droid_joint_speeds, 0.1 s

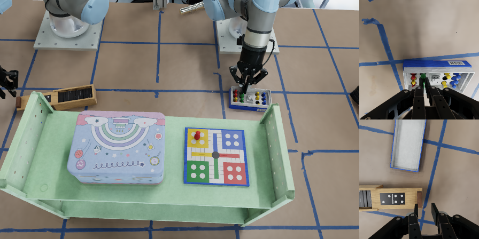R joints 57 -93 131 -129 -90 -46, 398 -470 89, 0 1 -100, 21 -98 0, 30. L joints -71 -77 -162 -9 81 -158, 339 306 50, 38 -3 -92, 8 100 0, 8. Camera 889 38 807, -49 5 -87, 1 100 5

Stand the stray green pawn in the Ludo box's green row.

[0.00, 0.00, 0.00, 0.00, 0.00, 0.00, 0.66, 0.00, 0.00, 0.00, 0.00, 0.00, 0.00, 1.00]
